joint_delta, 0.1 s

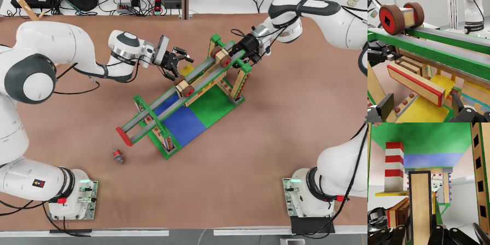R joints -20 48 41 -94 41 98 54, 495 -158 206, -59 77 -25, -79 -61 0, 32. L joints -15 34 -19 -106 -81 123 142, 481 -9 192, -24 -90 -35, -94 30 -13, 86. Camera -87 15 1036, 35 1 -94, -1 -100 -1

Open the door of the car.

R500500500501499500500468 L481523494524495521499501
